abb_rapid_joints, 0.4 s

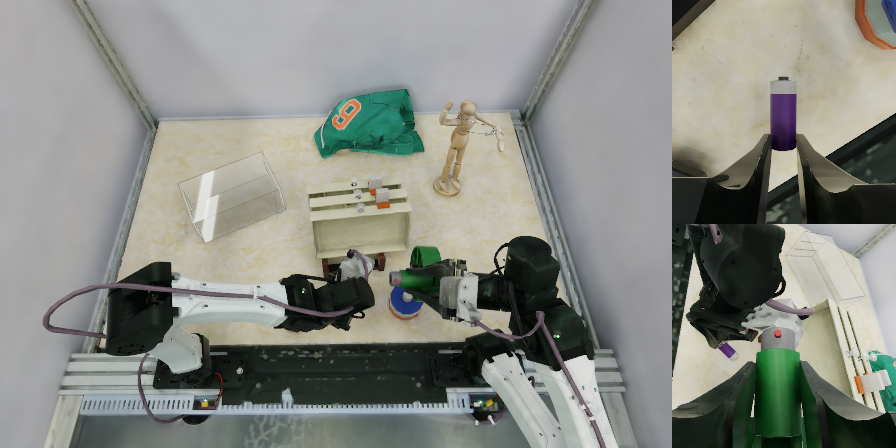R joints 16 23 44 -44 -62 -54, 103 -136 278, 18 97 -19, 85 -6 53, 32. L joints -77 89 53 -24 -23 -39, 124 -20 63, 47 -36 -80, -54 -84 6, 17. Camera -165 -23 952, 50 2 -87, 0 -100 -3
T_ROB_R: MoveAbsJ [15.7,22.6,44.0,-44.3,-61.5,-53.8], vmax, fine, tool0;
T_ROB_R: g_MoveTo 31.9;
T_ROB_L: MoveAbsJ [-77.0,89.4,53.0,-23.9,-23.1,-39.1], vmax, fine, tool0;
T_ROB_L: g_MoveTo 17.4;

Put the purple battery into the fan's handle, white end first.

T_ROB_R: g_MoveTo 0.0;
T_ROB_L: MoveAbsJ [-65.6,90.1,85.0,-61.1,10.2,-9.9], vmax, fine, tool0;
T_ROB_L: g_MoveTo 0.0;
